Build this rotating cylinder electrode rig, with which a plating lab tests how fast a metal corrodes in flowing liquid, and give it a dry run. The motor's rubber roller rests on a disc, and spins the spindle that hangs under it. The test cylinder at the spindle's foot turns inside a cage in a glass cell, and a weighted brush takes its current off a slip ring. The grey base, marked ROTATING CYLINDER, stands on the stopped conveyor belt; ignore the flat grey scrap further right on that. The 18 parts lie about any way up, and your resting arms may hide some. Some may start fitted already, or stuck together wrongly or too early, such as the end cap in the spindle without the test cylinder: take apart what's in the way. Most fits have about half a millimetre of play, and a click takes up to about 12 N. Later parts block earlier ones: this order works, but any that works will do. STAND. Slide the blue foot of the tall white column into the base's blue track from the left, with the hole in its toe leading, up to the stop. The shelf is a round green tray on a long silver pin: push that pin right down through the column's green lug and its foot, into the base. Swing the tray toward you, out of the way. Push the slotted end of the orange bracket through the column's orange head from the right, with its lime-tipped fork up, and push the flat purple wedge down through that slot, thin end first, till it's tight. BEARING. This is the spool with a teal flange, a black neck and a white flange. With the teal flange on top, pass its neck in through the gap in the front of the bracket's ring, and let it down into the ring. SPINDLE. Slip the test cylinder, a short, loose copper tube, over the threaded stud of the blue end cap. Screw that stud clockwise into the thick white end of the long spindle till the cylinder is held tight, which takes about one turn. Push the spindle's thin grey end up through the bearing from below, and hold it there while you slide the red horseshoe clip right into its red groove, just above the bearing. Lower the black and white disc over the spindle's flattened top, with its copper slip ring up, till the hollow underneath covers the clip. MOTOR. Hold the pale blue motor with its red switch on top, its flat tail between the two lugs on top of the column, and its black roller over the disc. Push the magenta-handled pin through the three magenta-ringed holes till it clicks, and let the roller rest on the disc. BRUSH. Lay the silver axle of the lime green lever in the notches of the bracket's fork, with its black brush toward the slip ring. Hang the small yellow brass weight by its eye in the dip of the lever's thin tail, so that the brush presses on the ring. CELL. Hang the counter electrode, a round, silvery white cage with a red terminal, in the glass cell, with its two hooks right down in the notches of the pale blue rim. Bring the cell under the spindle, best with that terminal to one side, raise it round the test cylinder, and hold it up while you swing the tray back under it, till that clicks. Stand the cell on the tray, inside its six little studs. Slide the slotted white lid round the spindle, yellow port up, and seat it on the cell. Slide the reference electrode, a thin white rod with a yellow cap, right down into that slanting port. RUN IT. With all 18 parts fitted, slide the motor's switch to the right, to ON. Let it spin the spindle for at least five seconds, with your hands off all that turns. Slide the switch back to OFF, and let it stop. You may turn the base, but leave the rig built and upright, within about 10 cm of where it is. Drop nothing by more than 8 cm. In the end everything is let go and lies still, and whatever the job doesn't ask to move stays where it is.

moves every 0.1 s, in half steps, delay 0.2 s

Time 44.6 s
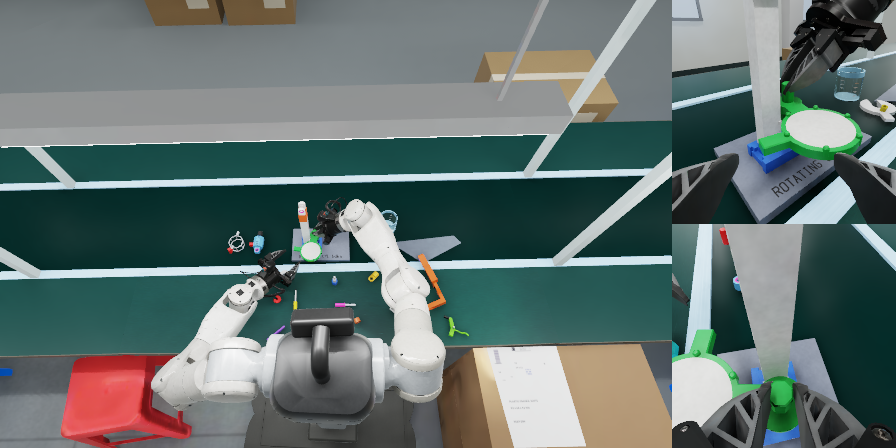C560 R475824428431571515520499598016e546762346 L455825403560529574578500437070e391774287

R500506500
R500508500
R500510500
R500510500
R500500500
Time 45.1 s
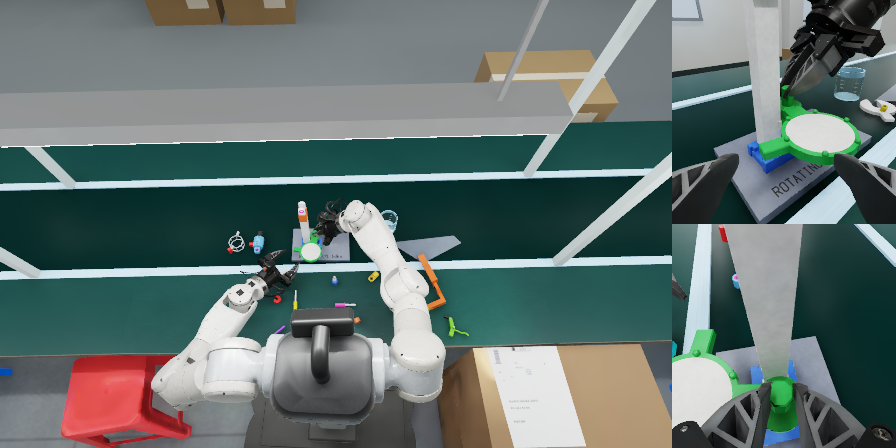C560 R474826428431571515520499598016e545762346 L455825403560529574578500437070e391774287

hold
hold
hold
hold
R500506500
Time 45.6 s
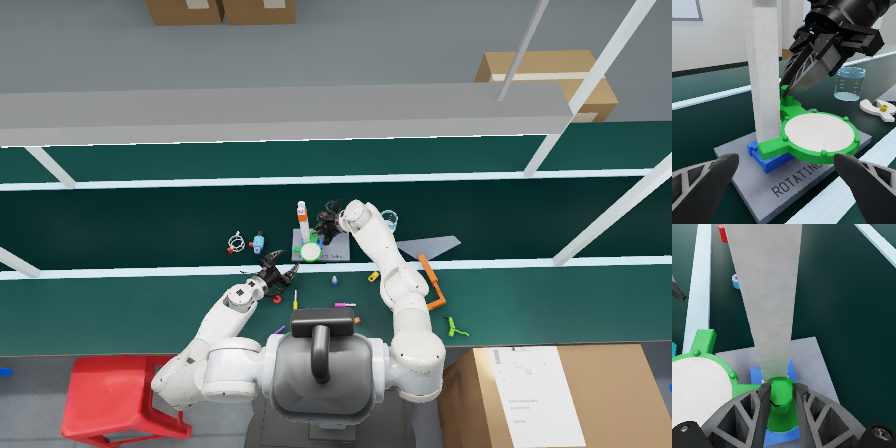C560 R474825428431571515520499598016e545762346 L455825403560529574578500437070e391774287

R500512500501500503490
R500512500
R500510500
R501510498
R501510498
R501510498
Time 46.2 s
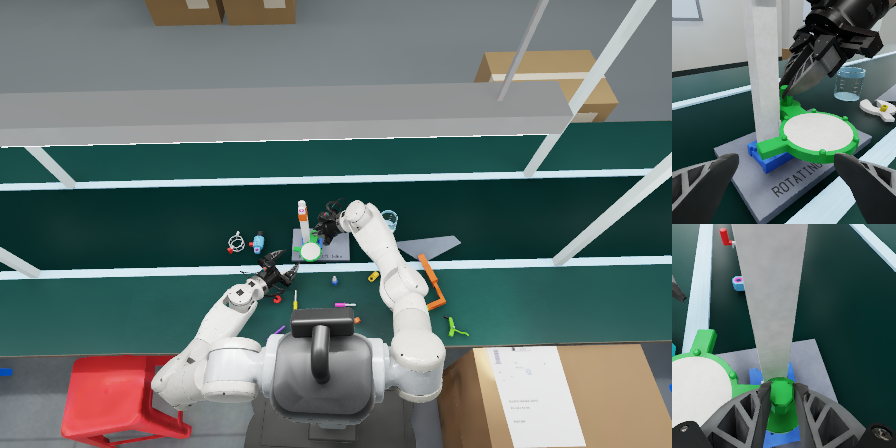C560 R474825428430570515519499598016e544762346 L455825403560529574578500437070e391774287

R501510498
R501510498
R501510498
R502512497
R505512496497500498490
R505512496
R505512496
R503512495
R503512495
R505512496
R505512496
R503512495
R503512495
R502506497500500500490
R501500498
hold
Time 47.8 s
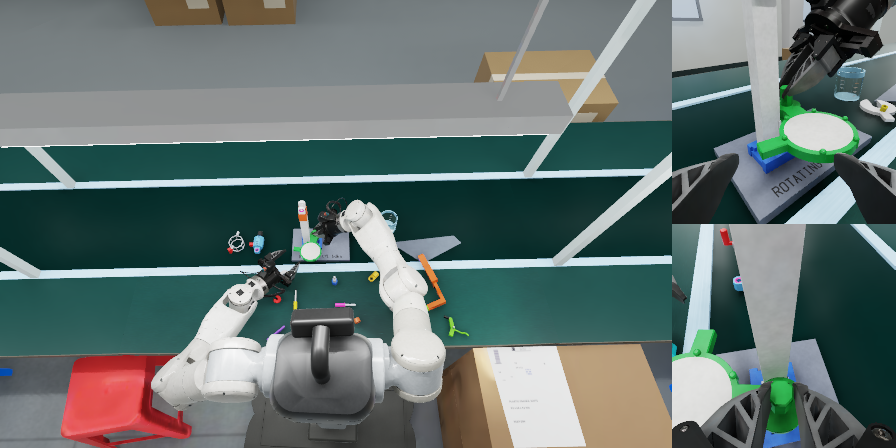C560 R474826428430570514519499598016e544762347 L455825403560529574578500437070e391774287

hold
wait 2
R500502500500500500514
R500502500500500500508
R500502500500500500505
hold
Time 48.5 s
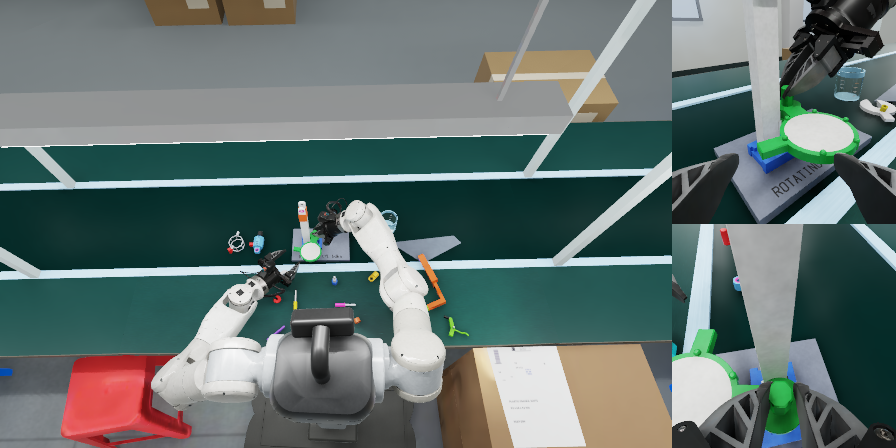C560 R474826428430570514519499598025e545762346 L455825403560529574578500437070e391774287

hold
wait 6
R518482496
R536464493
R545456493
R542456491
